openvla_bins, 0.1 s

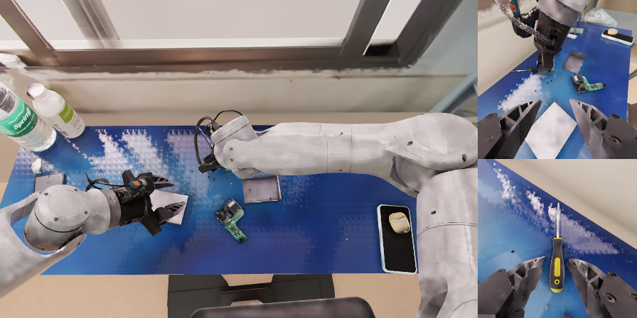R -46 -1 835, -21 6 98, 83 -52 21, 44. L -145 81 718, 60 -7 80, 52 79 -32, 48. Camera 794, 0 -37 -93

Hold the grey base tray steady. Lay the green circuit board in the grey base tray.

131 127 118 130 123 122 143 134 130 130 127 133 149 175
